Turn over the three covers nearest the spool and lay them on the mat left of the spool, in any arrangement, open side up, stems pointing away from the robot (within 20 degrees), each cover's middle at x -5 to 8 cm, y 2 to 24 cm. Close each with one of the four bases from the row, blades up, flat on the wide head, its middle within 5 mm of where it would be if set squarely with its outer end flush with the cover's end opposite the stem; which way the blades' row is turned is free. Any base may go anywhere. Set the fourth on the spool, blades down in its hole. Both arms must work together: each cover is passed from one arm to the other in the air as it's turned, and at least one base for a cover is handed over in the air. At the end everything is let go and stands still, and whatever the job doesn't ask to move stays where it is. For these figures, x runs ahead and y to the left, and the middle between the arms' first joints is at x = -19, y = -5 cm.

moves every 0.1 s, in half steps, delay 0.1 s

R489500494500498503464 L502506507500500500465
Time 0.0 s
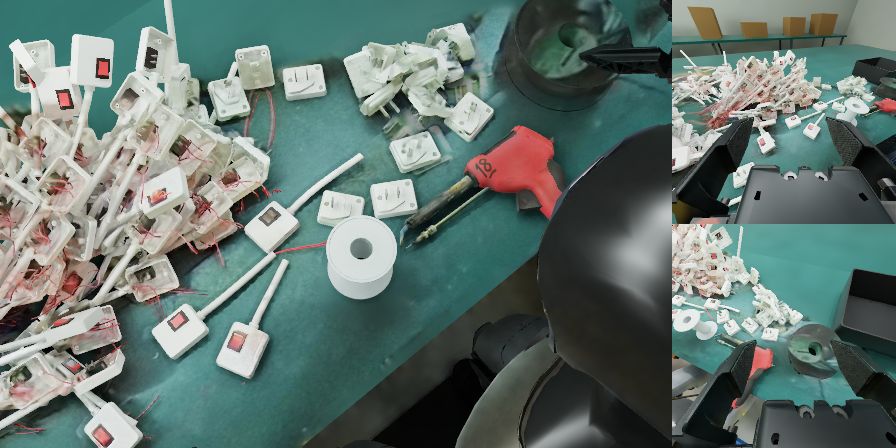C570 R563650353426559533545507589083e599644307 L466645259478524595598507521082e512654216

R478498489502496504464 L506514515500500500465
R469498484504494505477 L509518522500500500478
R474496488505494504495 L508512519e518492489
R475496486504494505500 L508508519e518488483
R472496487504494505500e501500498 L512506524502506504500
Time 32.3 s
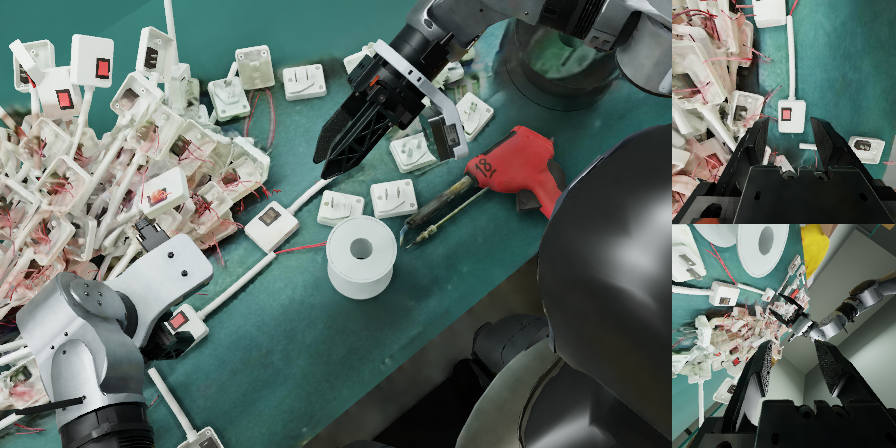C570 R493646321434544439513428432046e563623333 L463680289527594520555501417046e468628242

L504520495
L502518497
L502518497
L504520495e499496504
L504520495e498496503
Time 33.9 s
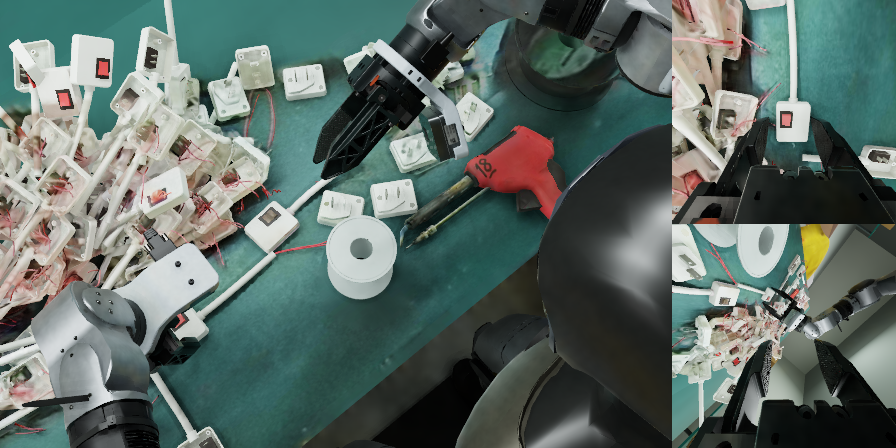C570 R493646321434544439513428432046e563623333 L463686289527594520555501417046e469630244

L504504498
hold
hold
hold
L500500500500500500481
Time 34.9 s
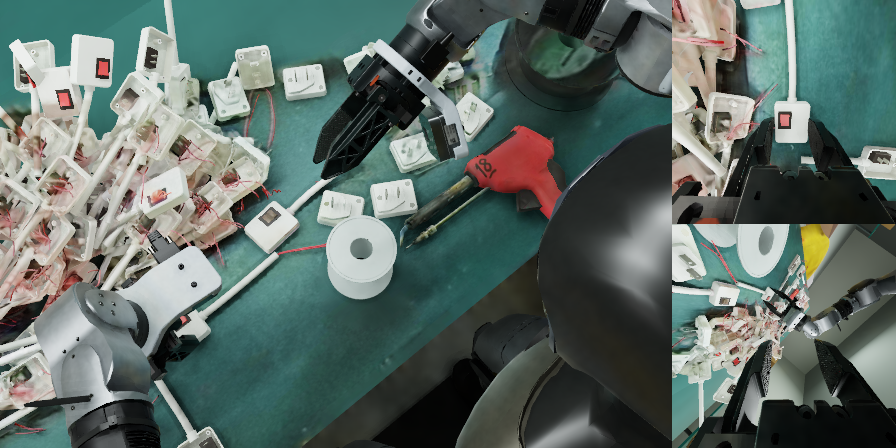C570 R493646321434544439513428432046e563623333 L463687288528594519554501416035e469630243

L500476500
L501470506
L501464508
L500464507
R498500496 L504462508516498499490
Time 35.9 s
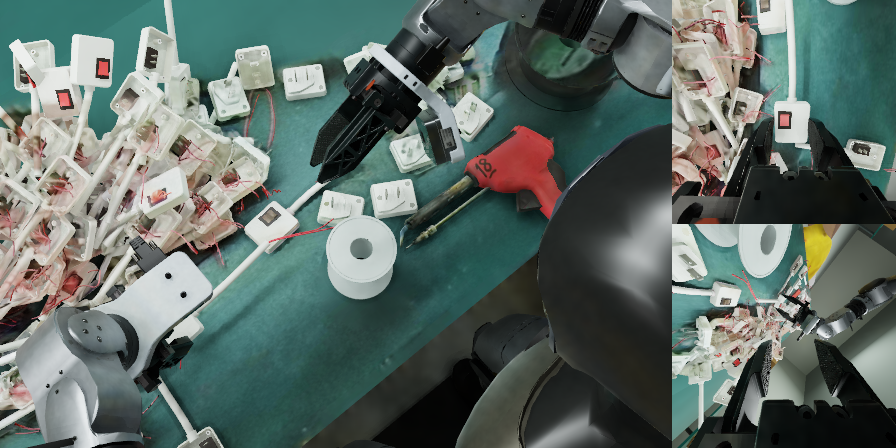C570 R492647321434546440513429431046e562623333 L464678287527591533559512420035e469625235

R491500488 L523464520540498497490
R490502487500500500500 L530470520542496497490
R491502488 L528474516537496498490
R492502487 L528470523541496498490
R491502486498500499500 L526470525546494499490
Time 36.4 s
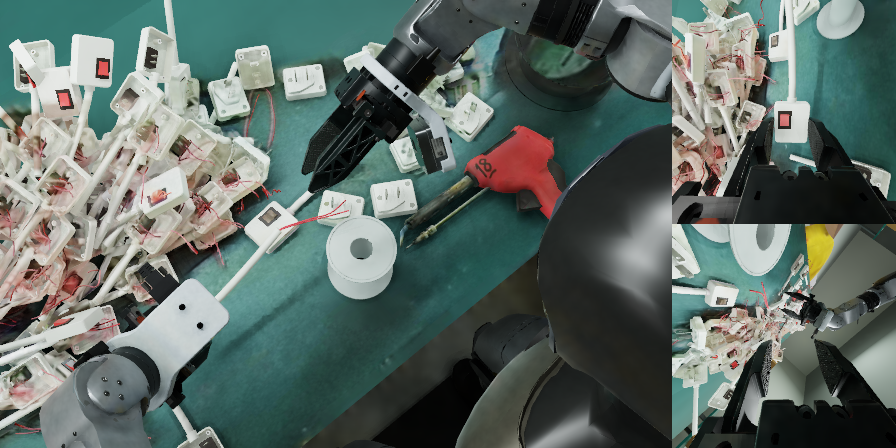C570 R490647319434547441512429430046e561624333 L468676288526579555563530428035e471623226

R488502483 L526470525551492498490
R488504483501500498500 L524466528554492498490
R488504486 L517464528554492498490
R488502486501500498500 L516468525554494498490
R489502484 L508474519537496500490
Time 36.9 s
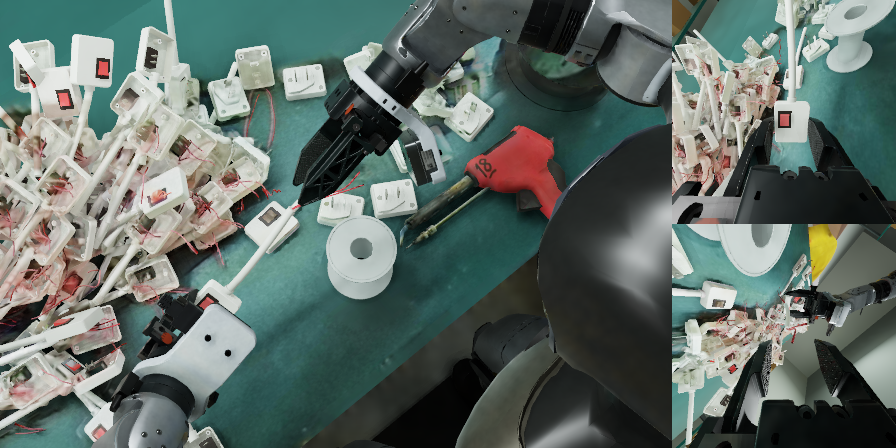C570 R488649316435549442511430429046e560625332 L474673293523555580568550447035e474624220

R488502486500500497500 L504482511519498502490
R488502486 L502486507506500502490
R488504486501498498500 L505492504
R490504487 L505494504
R490506487 L503494502
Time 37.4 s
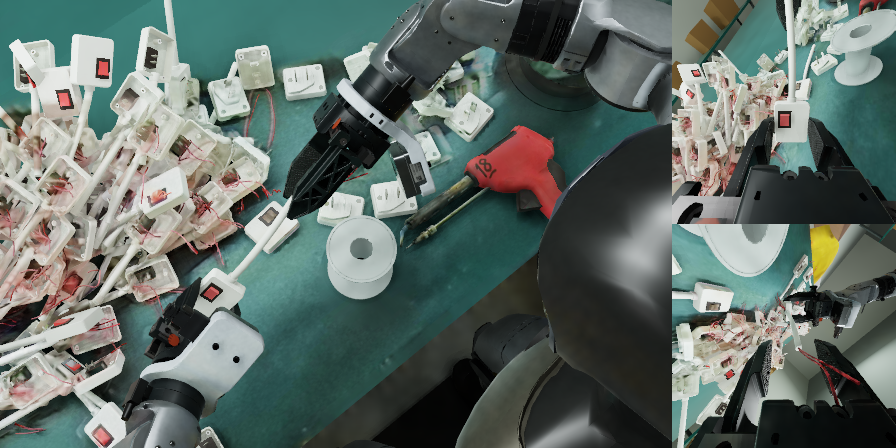C570 R485650314436551442510431428046e557625332 L475672295521546586569556454035e475626219

R492504491 L503494502
R492504491500500497500 L503492502
R493506492 L502494501
R494504488 L500496500
R494506488
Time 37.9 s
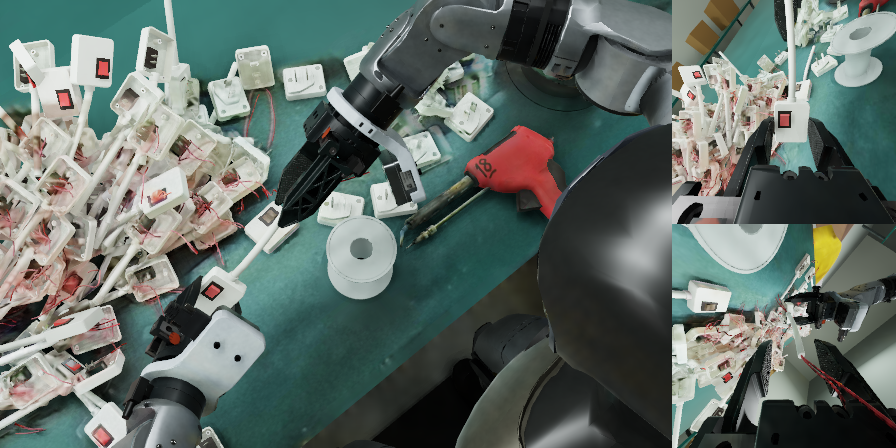C570 R484651313436552443509432427046e556626331 L475671296521546587569556454035e475626219

R494506488
R493506490
R495504494
R496506492
R494506491
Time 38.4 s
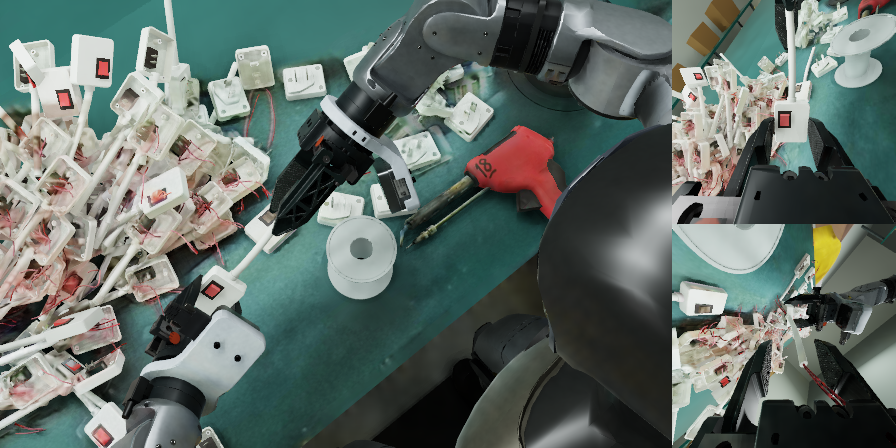C570 R482652311437552443509432428046e554626331 L475671296521545587569556454035e475626219

R493506490
R496506492
R495506494
R494508491
R496506492
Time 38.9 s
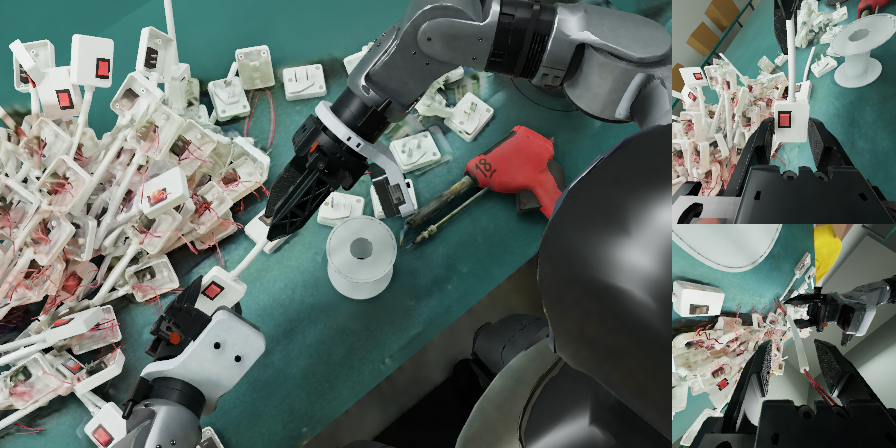C570 R481652310436552443510432428046e553627330 L475671296521545587569556454035e475626219

R498506496
R500506497
R499506494
R499504494
R501504496
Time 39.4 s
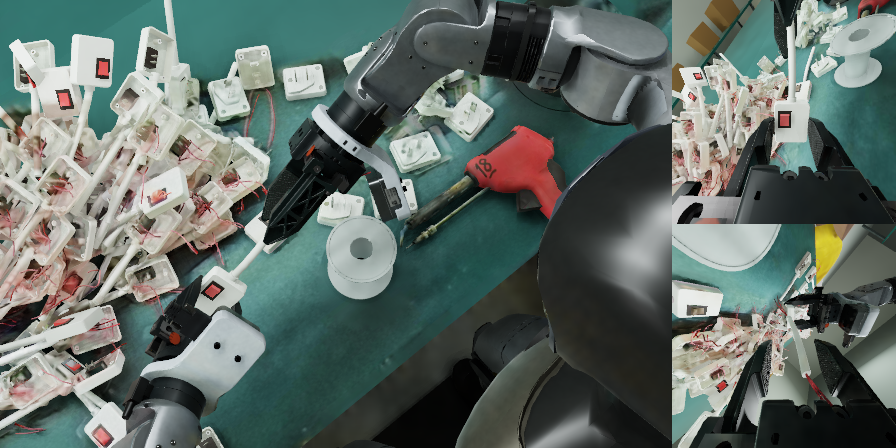C570 R480653310436552443509432427046e553627330 L475671296521545587569556454035e475626219

R501504496
R501502496
R502502497
hold
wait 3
R500498500500500500460
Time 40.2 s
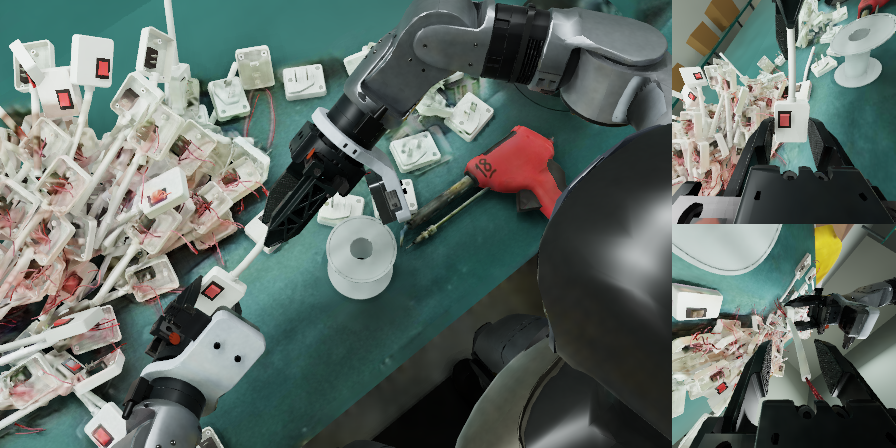C570 R480653309437552443509432428046e553627330 L475671295521545587569556454035e475626219

R500498500500500500460
R500500500500500500468
R499500502500500500488
R500496497
R500498497
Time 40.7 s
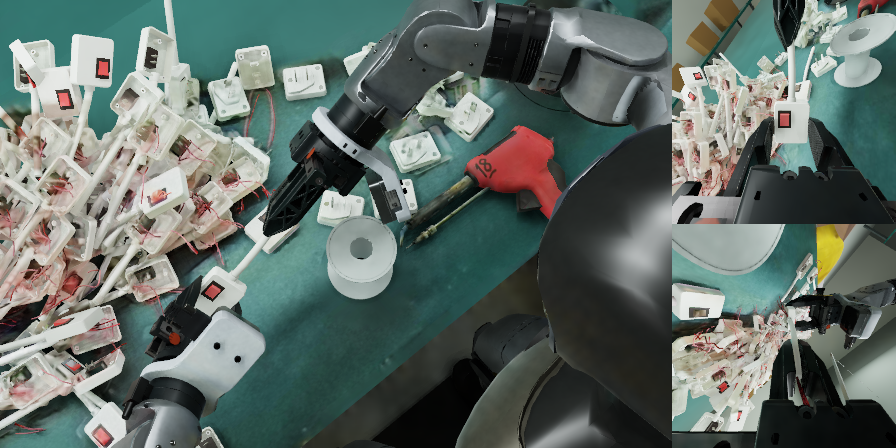C570 R481654309437553443509432427005e553627330 L475671295521545587569556454035e475626219

R500498497
R500498497
R500498497
R500498497
R500498497
R500498497
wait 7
L500500500500500500527
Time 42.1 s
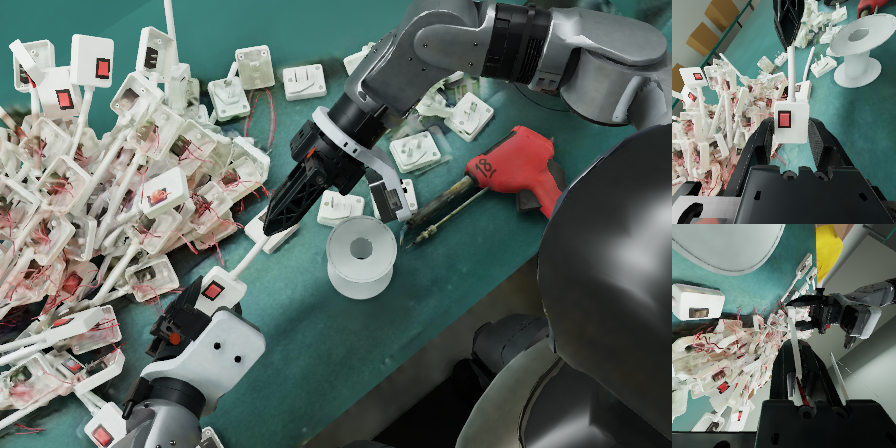C570 R481654310437552443509432428005e553628330 L475671295521545587569556454035e475626219

R500498497 L500498500500500500527
R500504507476524469496 L503498500501502498518
R500506513449546442496 L503496500
R500498507422558427496 L503496500504502498500
R504494505415562424496 L500496500505502496500
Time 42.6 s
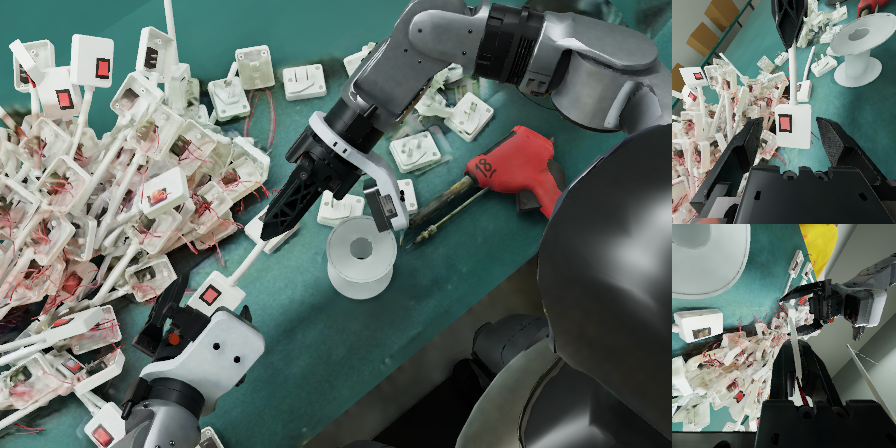C570 R480655309439553442485420442005e552629329 L475671295521545587568556454060e475626219

R504492505413562422496 L498496499506502495500
R502492504412562421496 L498496499508504493500
R503498500411560418496 L500494500508504493500
R505504496411558418496 L500494500510504493500
R507506498412558417496 L500492500510504493500
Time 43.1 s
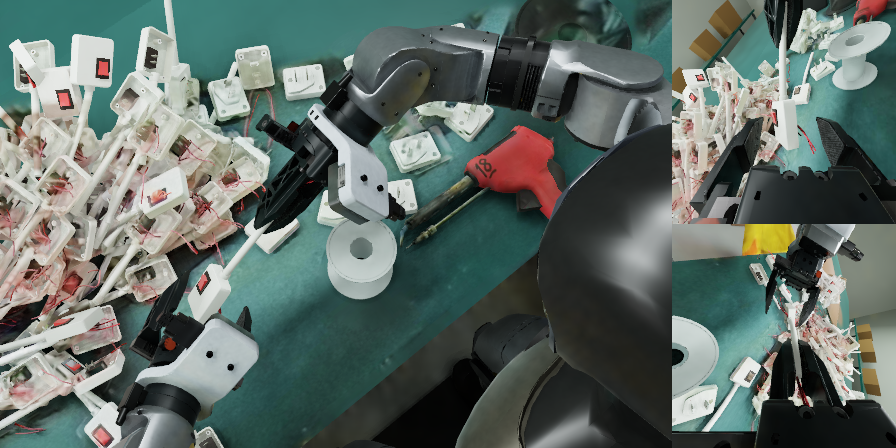C570 R480657313439549438429432516005e555635327 L475670295525541588570555455060e476628220

R507508498414558415496 L498492499510504493500
R507506500414560415496e500512493 L497492500509504494500
R507506500415560416496e490512490 L499492502511504496500
R508502503414560418496 L499492502509504494500
R509504504414560418496 L498492499508502496500
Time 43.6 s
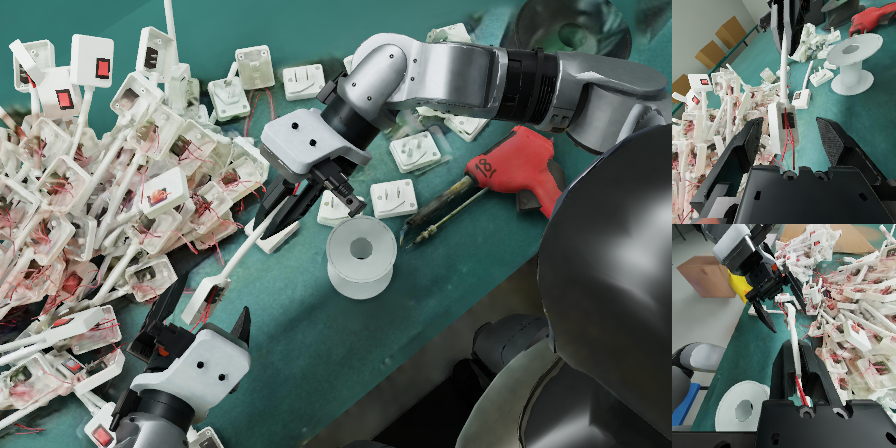C570 R483661311439545435430509571005e555636326 L475670295529534589571555456060e477631220

R509502502414560418496 L497492500507502498500
R510502500414558418496 L500492500
R512502501442536447496
R513500500471514476496 L499496502
R509500504495504494496
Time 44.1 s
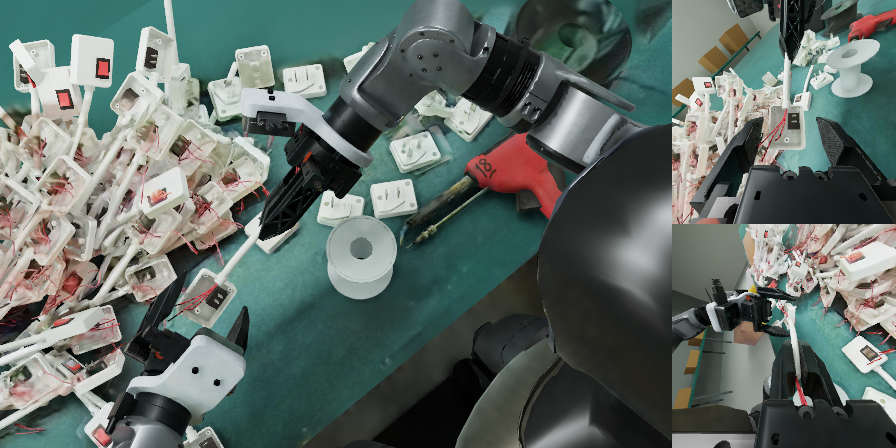C570 R486661307436542436481573566005e549637323 L475669295530531590571555457060e477632221

R504500501
hold
R502502497
hold
hold
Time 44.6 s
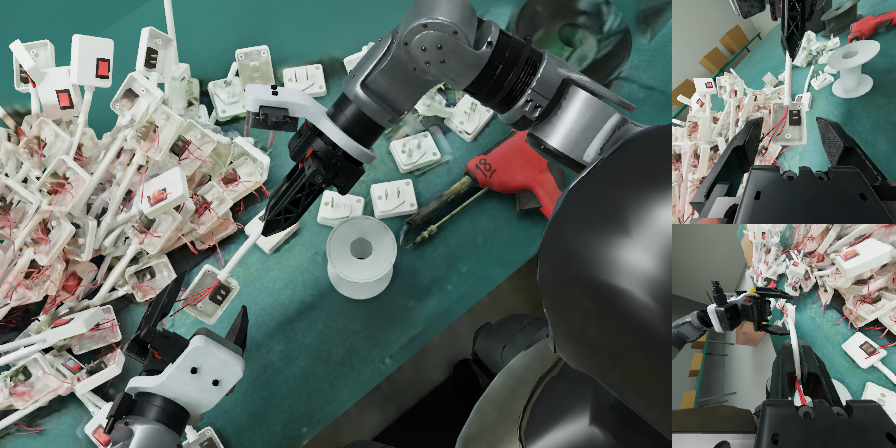C570 R487660308436542436483574565005e549637323 L475669295531530590571556457060e477632221

hold
hold
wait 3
L501500498501500498467
L501498498501500498467
L500500500500500500480
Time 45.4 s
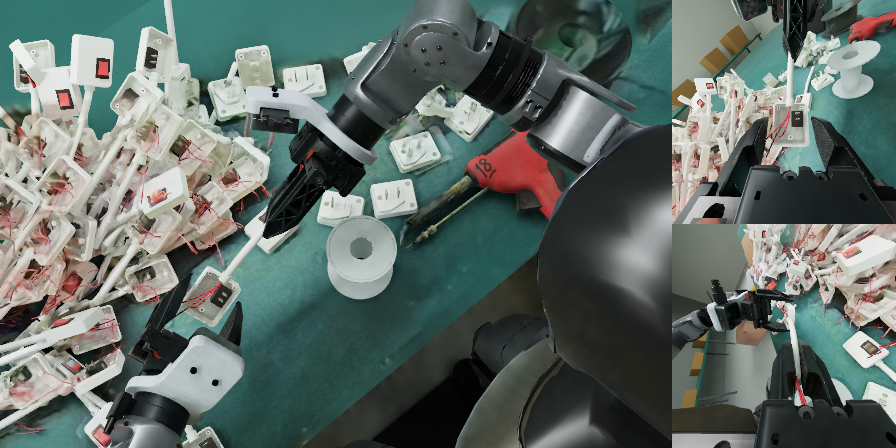C570 R487661307436542436483574565005e549637323 L475668295531530590572556458041e477632221

L501502498498500499493
L501500498498500499493
L501500498498500499493
R499500502500500500540
R499498502500500500540
R510494507498500499532 L505504494494490495490
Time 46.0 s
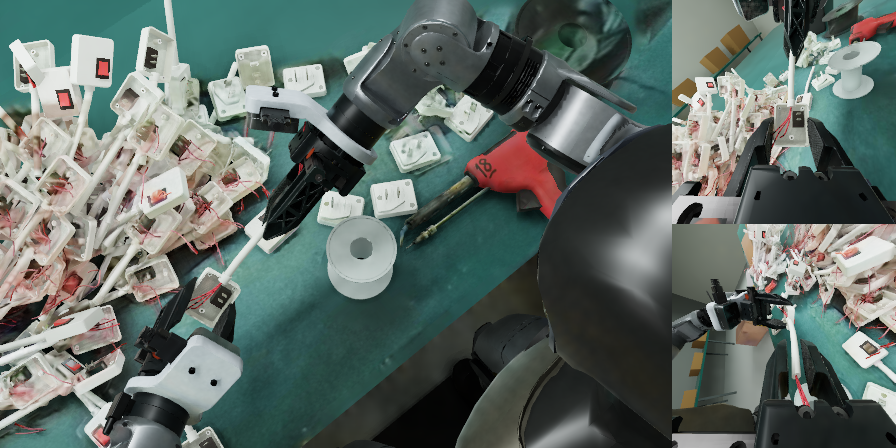C570 R487661308436542436483574565024e549637323 L474668295530530590572555458034e477632220

R516488515498500499512 L505508486490478490490
R516484515 L505506486491478488504
R517480510 L503500492494478488500
R519478512 L502500491493476490490
R521476516e524480521 L502504487491474488490
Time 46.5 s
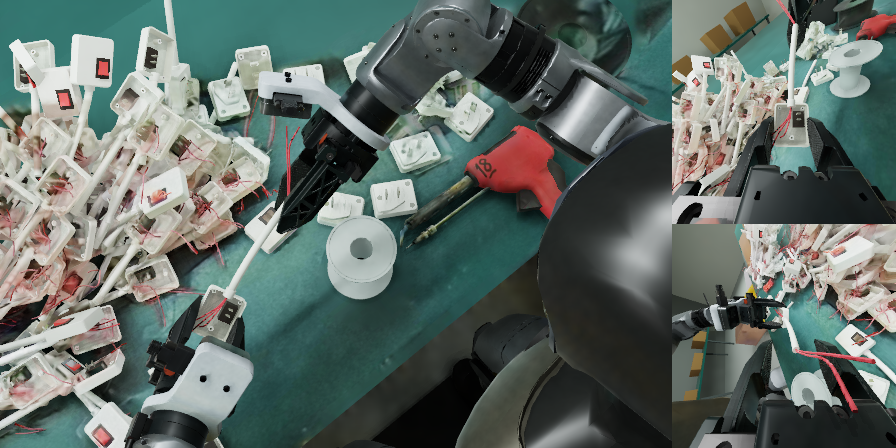C570 R491660311436543436485574566046e551636325 L476670291520535591581546464034e478627217

R514482508e520480517 L502500494495482494504
R514486508496500502500 L502500494495482494500
R515486506493500502500 L503502490493480492490
R522484517494502501500 L505506484491476488490
R517488508 L503502492496484492504
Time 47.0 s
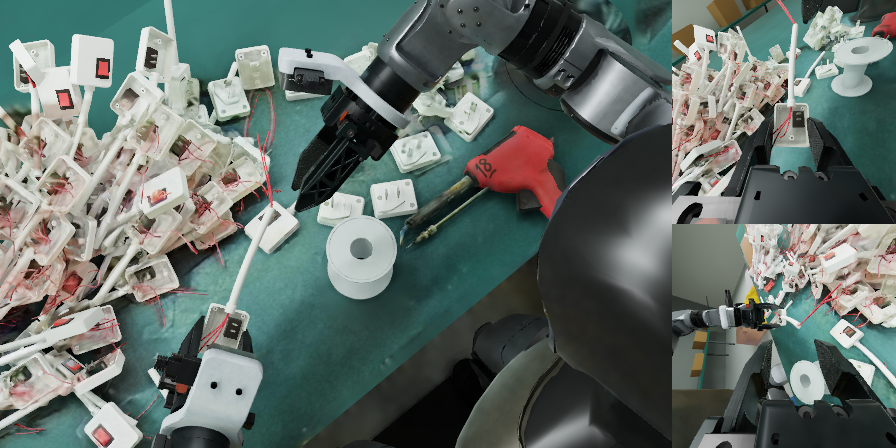C570 R495657315435543437485574565046e556633328 L477672288508541591589538475034e478622214

R517490508493502500500 L503502492494484491500
R520488510492502501500 L504504488492480491490
R525484516490504500500e530482513 L506508482488476489490
R517486510492502501500e523482512 L504504491493482492504e505492494
R517488508492502501500 L504506491494482491500e505496494
